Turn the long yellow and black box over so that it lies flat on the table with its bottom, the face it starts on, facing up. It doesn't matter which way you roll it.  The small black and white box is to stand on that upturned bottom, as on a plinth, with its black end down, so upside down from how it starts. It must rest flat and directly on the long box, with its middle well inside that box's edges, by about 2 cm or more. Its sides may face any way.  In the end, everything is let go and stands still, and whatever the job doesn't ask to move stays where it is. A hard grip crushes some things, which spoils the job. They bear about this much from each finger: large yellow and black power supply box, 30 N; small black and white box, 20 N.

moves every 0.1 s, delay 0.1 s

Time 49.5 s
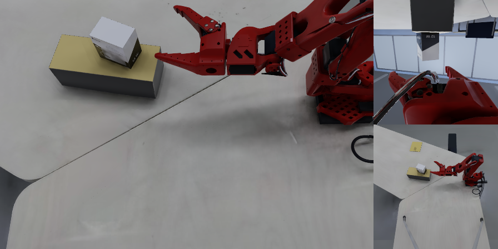C567 R483603322401510508492501400073

hold
hold
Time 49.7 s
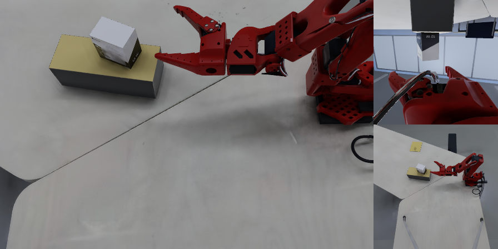C567 R483603322401510508492501400073

hold
hold
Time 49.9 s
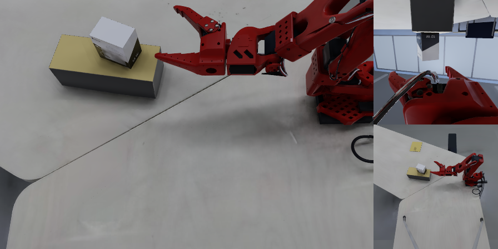C567 R483603322401510508492501400073

hold
hold
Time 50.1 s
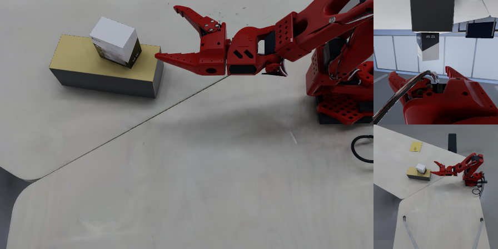C567 R483603322401510508492501400073

done
